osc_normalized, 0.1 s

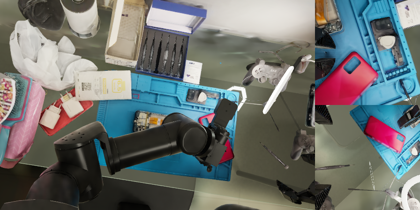R 151 -384 120, 28 32 -91, 76 -65 0, 105. L 223 -108 22, 16 -5 -99, -32 -95 0, 18. Camera 181 163 1001, 12 -14 -98, 13 -98 15

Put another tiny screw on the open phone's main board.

[0.000, 0.000, 0.000, 0.000, 0.000, 0.000, -1.00, 0.010, 0.003, -0.011, 0.000, 0.000, 0.000, 0.77]
